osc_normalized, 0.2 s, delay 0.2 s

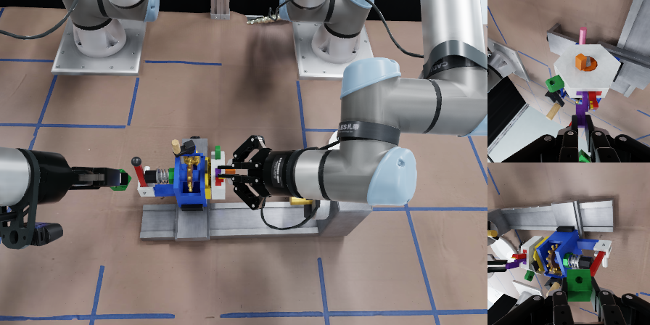R 594 -174 239, -38 49 -79, -19 -87 -45, 29. L 566 19 219, -34 -72 -61, 86 2 -50, 11. Camera 869 17 792, -49 6 -87, 2 100 5

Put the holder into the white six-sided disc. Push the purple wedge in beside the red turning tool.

[0.000, 0.000, 0.000, 0.000, 0.000, 0.000, 0.99, -0.004, -0.001, -0.008, 0.000, 0.000, 0.000, 1.00]
